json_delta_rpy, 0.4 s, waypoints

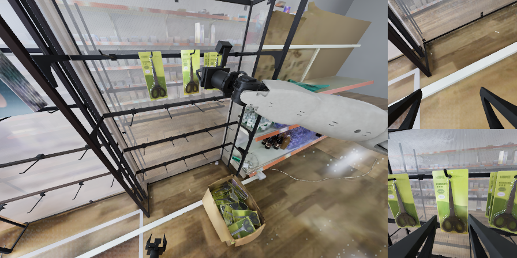R 638 -67 1190, 92 37 13, 38 -92 -4, 48. L 397 294 147, 93 -2 -37, -14 -95 -28, 89. Base. Head -9 35. Camera 158 51 1257, 80 -13 -58, -17 -99 -1

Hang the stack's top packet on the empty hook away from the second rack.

{"right": {"position": {"x": -65.8, "y": -81.1, "z": -84.3}, "rotation": {"roll": 2.2, "pitch": -9.7, "yaw": 25.3}, "grip": 0.55}, "base": {"forward": 0.1, "left": 0.2, "turn_left": 0.0}}
